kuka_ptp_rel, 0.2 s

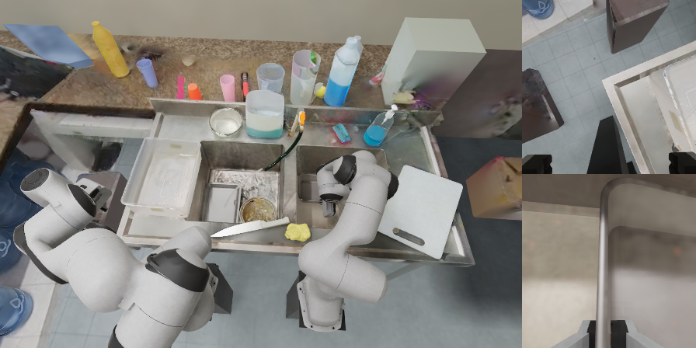R joints -21 73 13 -103 65 170 -128, 486 -320 -226, 12 34 -93, 99 0 13, 4. L joints 43 -44 24 -159 18 116 30, 118 547 313, 0 0 -100, 93 -38 0, 78. Camera -178 -27 1195, 50 3 -87, 6 -100 0

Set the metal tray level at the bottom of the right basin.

R: PTP_REL {A1 0.07, A2 0.94, A3 -0.08, A4 0.95, A5 -0.17, A6 -0.04, A7 0.02}
R: GRIP(0.0)
